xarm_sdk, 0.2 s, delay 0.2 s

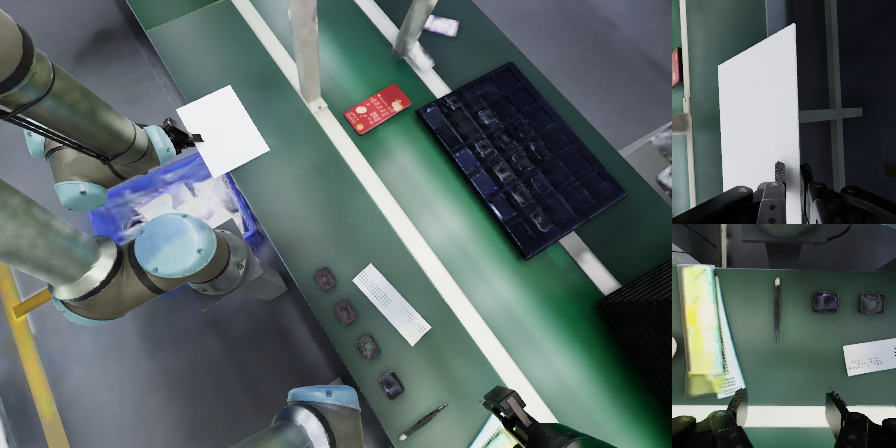R 300 -260 225, 0 0 -100, 0 100 0, 66. L 100 575 9, 76 -7 -65, -64 6 -76, 13. Camera 175 11 765, 14 22 -96, 84 -54 0
right.set_servo_cartesian([300.0, -260.1, 224.6, 180.0, -0.1, 179.7])
right.set_gripper_position(638)
left.set_servo_cartesian([100.1, 575.1, 9.1, -130.3, -0.1, -95.1])
left.set_gripper_position(129)

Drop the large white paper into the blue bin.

right.set_servo_cartesian([299.8, -260.0, 224.6, 180.0, -0.1, 179.7])
right.set_gripper_position(644)
left.set_servo_cartesian([102.2, 575.1, 25.3, -130.4, 0.1, -95.1])
left.set_gripper_position(1)
